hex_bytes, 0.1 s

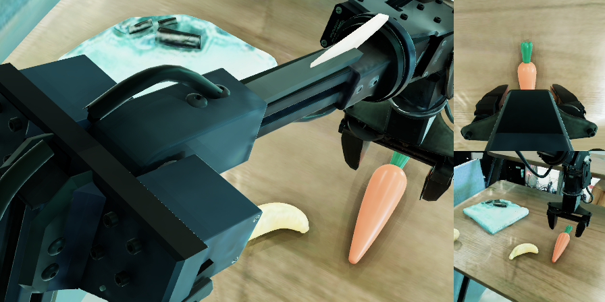R 133 508 322, 2 100 0, 87 -2 -49, 56. Camera 575, 0 83 55, 100 0 0

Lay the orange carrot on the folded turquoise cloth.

7F67FB81B800800800000
